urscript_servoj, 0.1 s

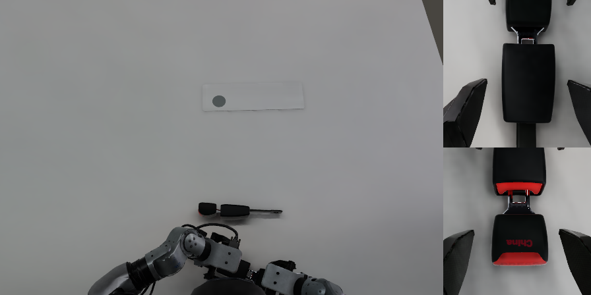R joints -5 -63 27 -47 25 42 26, 147 -87 36, 21 59 -78, 94 -34 -1, 70. L joints -46 45 -50 -21 -7 36 -64, 180 0 38, -23 -60 -76, -94 34 1, 71. Camera 75 20 1020, 39 0 -92, 1 -100 0
servoj([-0.0907, -1.0972, 0.4779, -0.8239, 0.4291, 0.7306, 0.4565]) # right
rq_move(35) # right
servoj([-0.8077, 0.7840, -0.8788, -0.3730, -0.1276, 0.6310, -1.1135]) # left
rq_move(34) # left

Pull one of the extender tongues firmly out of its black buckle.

servoj([-0.0956, -1.0688, 0.5351, -0.7611, 0.3695, 0.6818, 0.4507]) # right
rq_move(36) # right
servoj([-0.7849, 0.7747, -0.8973, -0.3093, -0.1087, 0.5659, -1.1012]) # left
rq_move(36) # left
